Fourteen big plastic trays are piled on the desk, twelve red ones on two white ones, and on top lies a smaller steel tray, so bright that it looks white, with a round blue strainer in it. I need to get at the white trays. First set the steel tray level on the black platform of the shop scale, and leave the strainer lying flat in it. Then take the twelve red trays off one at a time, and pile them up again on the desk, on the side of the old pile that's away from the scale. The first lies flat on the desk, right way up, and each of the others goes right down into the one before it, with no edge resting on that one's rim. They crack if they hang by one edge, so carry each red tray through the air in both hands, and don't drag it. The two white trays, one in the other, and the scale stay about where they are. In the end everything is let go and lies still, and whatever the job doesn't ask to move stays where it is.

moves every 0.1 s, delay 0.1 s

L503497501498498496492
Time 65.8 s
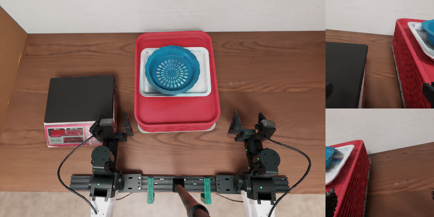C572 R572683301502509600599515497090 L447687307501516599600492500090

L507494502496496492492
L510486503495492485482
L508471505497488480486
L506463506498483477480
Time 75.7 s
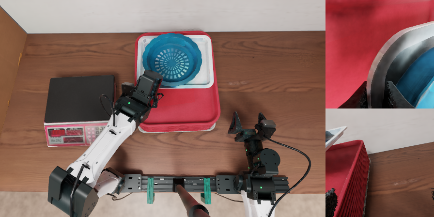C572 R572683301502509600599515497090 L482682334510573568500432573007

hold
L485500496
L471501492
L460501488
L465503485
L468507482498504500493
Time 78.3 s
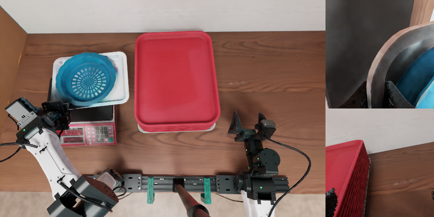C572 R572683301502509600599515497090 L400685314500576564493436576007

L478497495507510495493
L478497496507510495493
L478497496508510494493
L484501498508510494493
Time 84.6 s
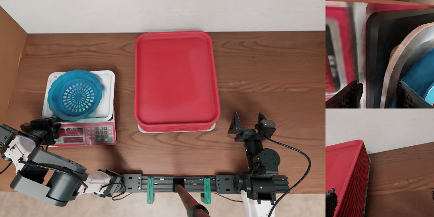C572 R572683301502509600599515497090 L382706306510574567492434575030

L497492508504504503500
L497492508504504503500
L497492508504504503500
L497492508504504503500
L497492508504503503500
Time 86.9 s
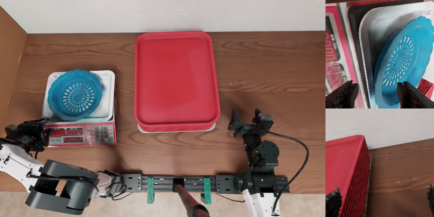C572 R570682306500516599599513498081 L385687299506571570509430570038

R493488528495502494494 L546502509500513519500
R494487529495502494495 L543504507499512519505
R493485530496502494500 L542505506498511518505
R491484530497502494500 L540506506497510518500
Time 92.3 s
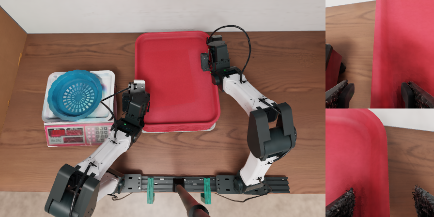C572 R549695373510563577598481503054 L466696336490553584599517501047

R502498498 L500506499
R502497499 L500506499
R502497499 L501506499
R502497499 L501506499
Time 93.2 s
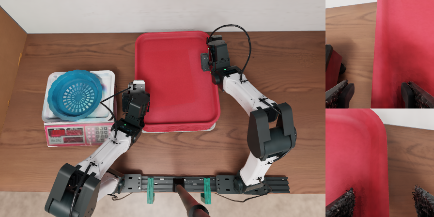C572 R549695373510564576598481503054 L466696336490552585599516502047

R501497500 L501505499
R501497500 L501505499
R499497501501501500466 L501501499498501501473
R497498500501501500466 L501498499498501500473
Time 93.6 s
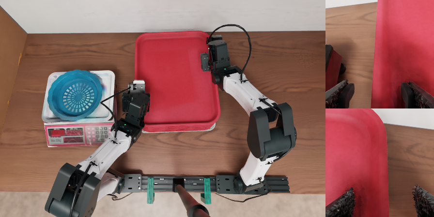C572 R549695373510564576598481504045 L466696336490552585599516502040

R497498501501501500465 L501497499498501500467
R498496502502501500479 L501494500500501500479
R500496503502501499485 L500493501500501501484
R500496502502500498485 L500493501500501501484
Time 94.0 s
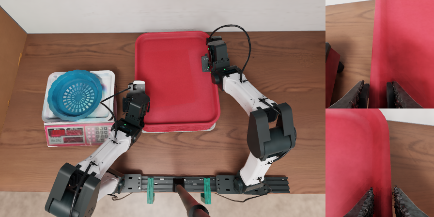C572 R549696372509566575598482503016 L466697336491553584599515501017

R500496503502500498485 L500493501500501501484
R499473510508501499490 L502472508506500499490
R498451517514501500490 L503452516513499497490
R498447513510501500490 L502446512510499498490
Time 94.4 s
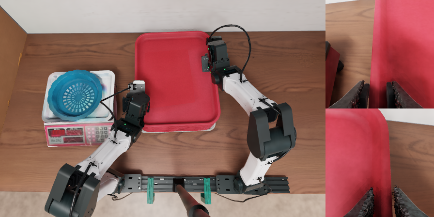C572 R548696372509566575598482503016 L466697335491554583599515501016

R499443508507501499490 L501441508507500500490
R500443504505501498490 L500439504505501501490
R502443502505500498490 L500441503504502502490
R502446505508500497490 L500449506507501502490
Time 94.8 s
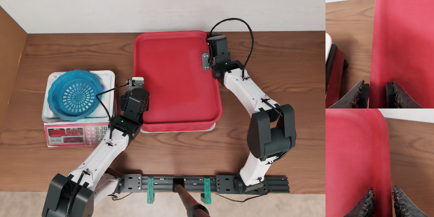C572 R548692371509572569598483505016 L466689333490561579599515500016

R502449508511500497490 L501457509509501501490
R503453509512500497490 L501463510510501501490
R503455508512500497490 L501465509510501501490
R503455508512500497490 L501465510510501501490
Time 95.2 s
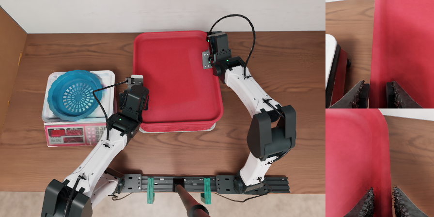C572 R548690371509572569598483505016 L466687333490561579599515500016

R503455508512500497490 L501465509510501501490
R503458507511500497490 L501468508509501501490
R503468505508500497490 L501476506507501501490
R503485503504500497490 L501488504504501501490
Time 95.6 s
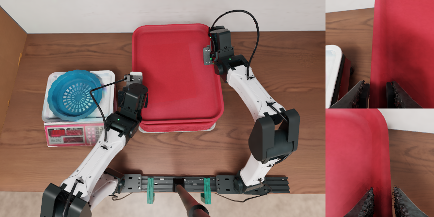C572 R548681372509567574599483504016 L466680335490556582599515501016

R502499501501500497490 L501498501
R501506500
R502506499
R503507499 L500502500
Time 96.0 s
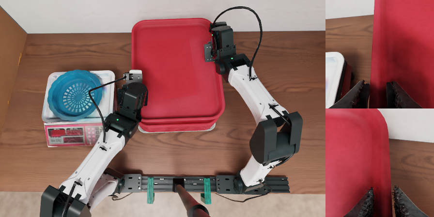C572 R548677373509564576598482503016 L466678336491554584599515501016

R503507499
R502507499 L500502500
R501507498 L500502499
R501507498 L500502499
R501507498 L500502499
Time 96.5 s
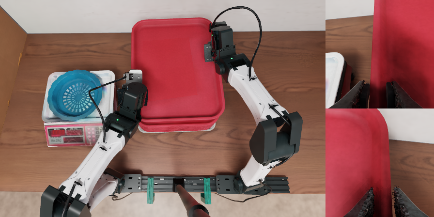C572 R548677373510563577598481503016 L466678336491554584599515501016

R501507499 L499502499
R501506499 L499502500
R501505499 L499502500
R501504500 L500502499
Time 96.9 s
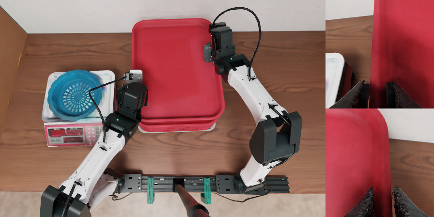C572 R548678373510564576598481503016 L466678336491554584599516501016

R500503500 L500502499
R500503500 L500502500
R500503500 L499502500
R515503495499501500490 L512502498500500500490
R529503491499502500490 L526503496500502500490
R541502487499503500490 L536503496
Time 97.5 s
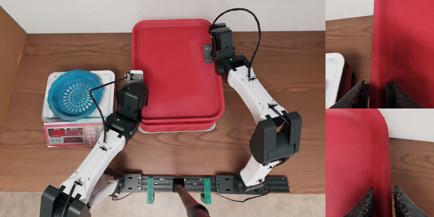C572 R550680372511565575598480503016 L468678335491554584598518500016

R534491490 L529500498
R533482491504501503490 L528496499501499497490
R534480491505502504490 L529495498501498497490
R539482489505502505490 L534498498501499497490
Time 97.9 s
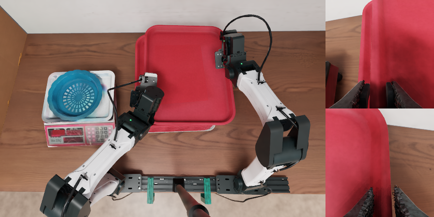C572 R562684368516567572597476500016 L479679334494554584598519494016

R540483488505502505490 L536500498501498497490
R540483488505502505490 L535500497501498497490
R538483489505501506490 L534500497501498497490
R536482490506501506490 L532500497501497497490
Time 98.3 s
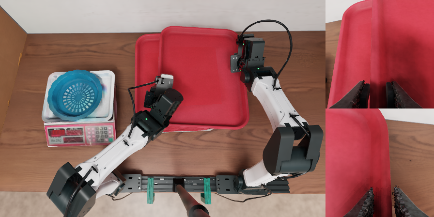C572 R577684363520568571597476496016 L493679332498554584598519490016

R536482490506501506490 L532501497500497497490
R535482490506501506490 L532502496500497497490
R536482490507501506490 L532502497501497497490
R536481490507501506490 L533502497501497497490
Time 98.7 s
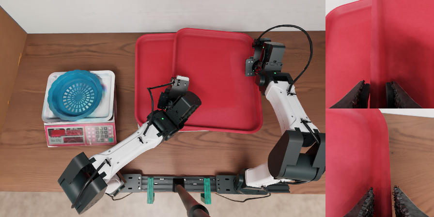C572 R593685358522568569597476493016 L507680330502554584597519485016

R535481490507501506490 L532502497501496497490
R534481491508501506490 L532502496501496497490
R534481490508501506490 L531502496501496497490
R535480491508501506490 L532503497501496497490
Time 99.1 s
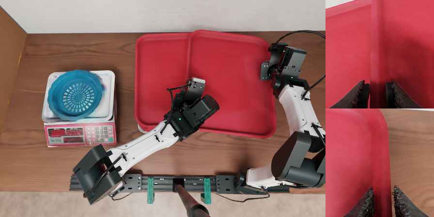C572 R605686353524569568597476490016 L519680329505554584596519482016

R535479491509501505490 L532502497501496497490
R535479491509501505490 L532503497501496497490
R534480492509501505490 L532503497501496497490
R534480493509500505490 L532504498501496497490
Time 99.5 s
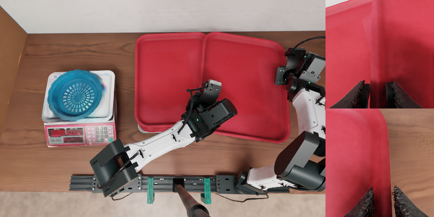C572 R619686348527569567596476486016 L532680327508555583596519478016

R534480494509500505490 L533504498501496497490
R534481496509499505490 L533505498501496497490
R532481500509498506490 L532505498502496497490
R531481503509497506490 L532505498502496497490
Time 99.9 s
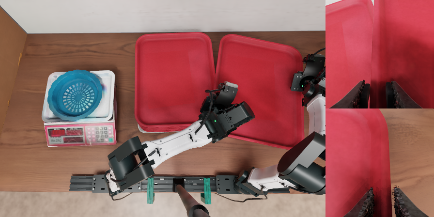C572 R634686340531569566595476480016 L545681325511555583595519475015

R532481503510497505490 L533504498502496497490
R532480503510497505490 L533504499501496497490
R533480502510497505490 L534504498501496497490
R534479503510497504490 L534505498501496497490
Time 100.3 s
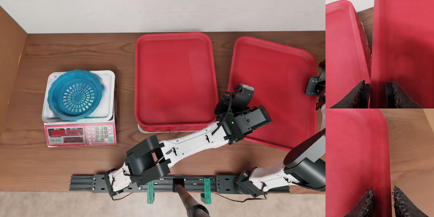C572 R647687335533569564595477477016 L558681323513555583594520472015

R534479503511497504490 L534506498502496496490
R527482505511497504490 L527511499502496496490
R521487508511497504490 L521514500501496496490
R511500511510496504490 L512526501501495497490
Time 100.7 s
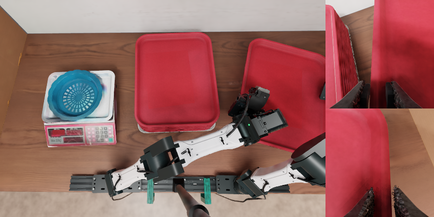C572 R659688331535569563594477474016 L570683321516554582593520469015

R505510514511495504490 L507537502501495497490
R499520515511495504490 L501547502501494497490
R494532510508495506490 L495556500499495499490
R491538509506495508490 L493559499498495501490
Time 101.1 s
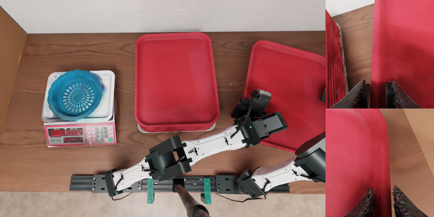C572 R663694332537566566593475473016 L575690322517552584594517470015

R491537509506496508490 L492560499498495501490
R491535509507496507490 L493560499499495500490
R491531509508496507490 L492558499499495500490
R490527508507496507490 L491553498498495501490
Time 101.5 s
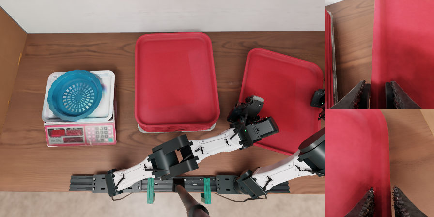C572 R664708331537566565593475473015 L575704322517552584594517470015

R489522509507496508490 L491547498498495501490
R490510510507495507490 L491536498499495500490
R490507511508495507490 L491534498499495500490
R490506511508495507490 L491533498499495500490
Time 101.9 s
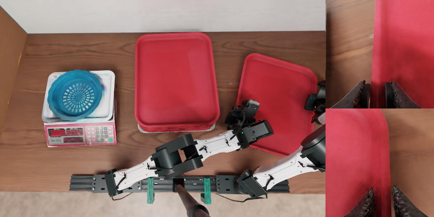C572 R664717331537567564593475473015 L575712322516553583594518470014

R489504511508495508490 L491531498499495500490
R489504510508496508490 L490531498499496500490
R489503510508496508490 L490530498499495500490
R489502511508496508490 L490528498499495500490
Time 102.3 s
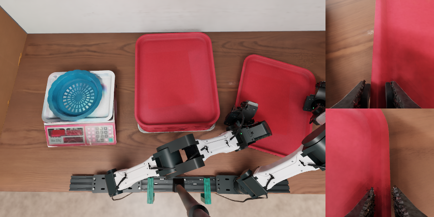C572 R664719331537567564593474473015 L575715322516552584594518470014

R489503511508496508490 L490528499498496500490
R489503512508496508490 L490529500499496500490
R489504513508496508490 L490530500499496500490
R489506514508496508490 L491530500498496500490
